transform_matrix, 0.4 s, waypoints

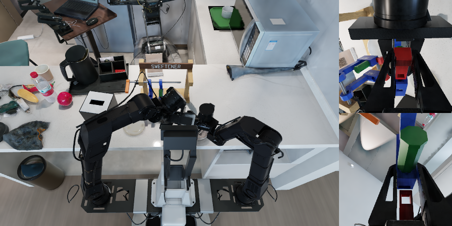R 272 33 213, 32 94 -10, -81 21 -55, 21. L 237 1 249, 44 -35 -83, -82 22 -53, 18. Camera -172 32 904, 55 -2 -84, -1 -100 1
right matrix: 0.498 -0.806 0.320 0.272 -0.258 0.215 0.942 0.033 -0.828 -0.552 -0.101 0.213; gripper: 0.021
left matrix: -0.367 -0.819 0.442 0.237 -0.912 0.221 -0.347 0.001 0.186 -0.530 -0.827 0.249; gripper: 0.018

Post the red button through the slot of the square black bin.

right gripper: 0.000
left matrix: -0.348 -0.822 0.451 0.228 -0.916 0.196 -0.350 0.012 0.199 -0.535 -0.821 0.266; gripper: 0.011
